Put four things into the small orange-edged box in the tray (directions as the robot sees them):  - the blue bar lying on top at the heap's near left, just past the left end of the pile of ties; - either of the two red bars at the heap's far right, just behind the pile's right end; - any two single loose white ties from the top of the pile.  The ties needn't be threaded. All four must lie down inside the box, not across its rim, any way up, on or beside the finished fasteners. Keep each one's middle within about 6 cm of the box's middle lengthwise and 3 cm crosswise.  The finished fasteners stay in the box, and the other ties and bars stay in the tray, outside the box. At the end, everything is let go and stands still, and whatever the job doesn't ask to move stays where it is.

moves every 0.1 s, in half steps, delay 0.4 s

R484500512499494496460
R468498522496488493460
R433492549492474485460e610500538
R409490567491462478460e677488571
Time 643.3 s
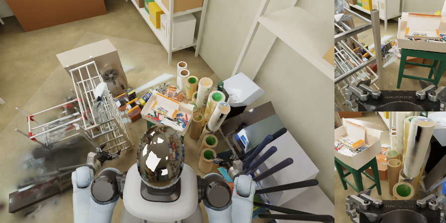C556 R583781368485558580598499519104e563741224 L420779378526558577595500468104e424744233

R390488575490456476462
R390492573488456476474
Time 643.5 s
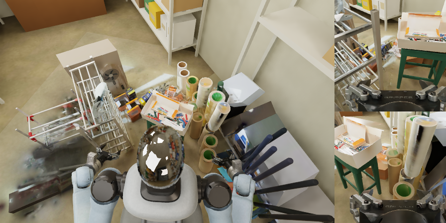C556 R582782369485560579598497521086e566742225 L420779378526558577595500468104e424744233

R386506566483452471489e758298784
R388506572484452467500e666324820
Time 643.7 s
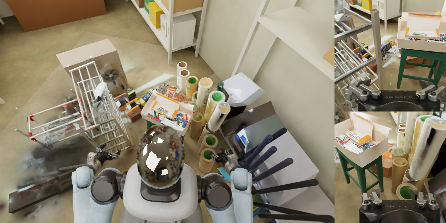C556 R576781375481564575595492531058e580740230 L420779378526558577595500468104e424744233

R404502574491452469500e578376777
R447504556489470470500e540382719
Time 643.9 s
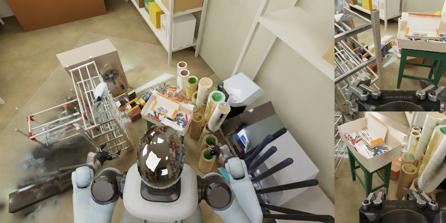C556 R565778383476566571589487543034e605731244 L420779378526558577595500468104e424744233

R456500576486466460500e515326770
R487502565488474460500e507328729
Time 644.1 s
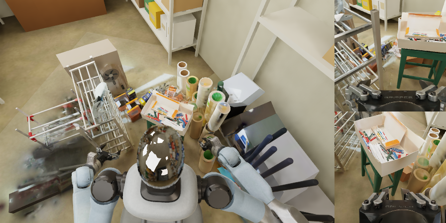C556 R553778389470571564581484557028e626717266 L420779378526558577595500468104e424744233

R504504569489474455500e493310724
R518504574490476451500e479296717
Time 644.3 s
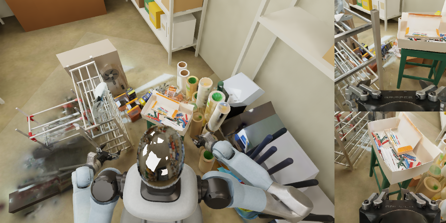C556 R543778393464572559574483565028e632713283 L420779378526558577595500468104e424744233

R542504566493482452500e480308675
R566504560495488454500e480322632
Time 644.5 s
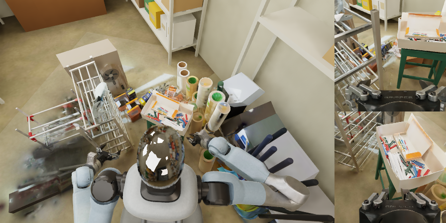C556 R535778395460573556570485570028e633712293 L420779378526558577595500468104e424744233

R580502553499496459500e484348590
R578496543501500469500e487386550
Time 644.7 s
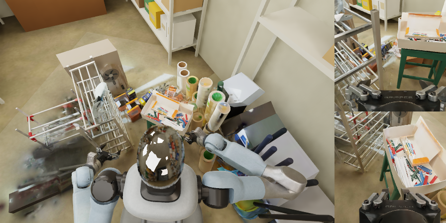C556 R528778396457574552565485574028e633709304 L420779378526558577595500468104e424744233

R554494530502502481500e492434520
R519496512503502493500
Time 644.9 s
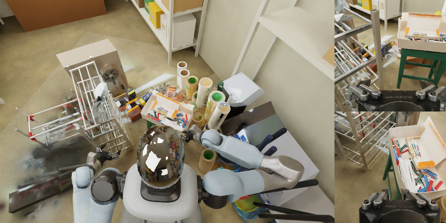C556 R525778398458577548560484578028e632702314 L420779378526558577595500468104e424744233

hold
hold
